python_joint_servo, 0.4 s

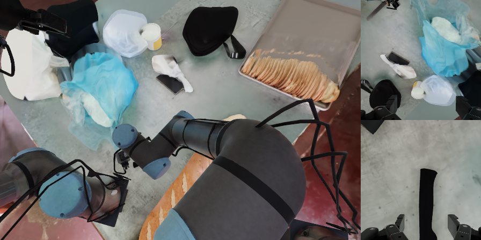R joints 151 -45 98 -143 -90 113, 193 259 16, -1 -1 -100, 79 61 -1, 69. L joints 73 -126 113 -102 -82 -16, 369 424 539, 45 1 -89, -2 100 0, 88. Camera 60 -13 892, 35 19 -92, 22 -97 -11
right.servo_j([2.631, -0.781, 1.710, -2.492, -1.568, 1.971])
right.gripper.move(0.069)
left.servo_j([1.278, -2.206, 1.967, -1.783, -1.432, -0.282])
left.gripper.move(0.088)

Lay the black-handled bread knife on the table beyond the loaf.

right.servo_j([2.630, -0.780, 1.712, -2.495, -1.568, 1.971])
right.gripper.move(0.030)
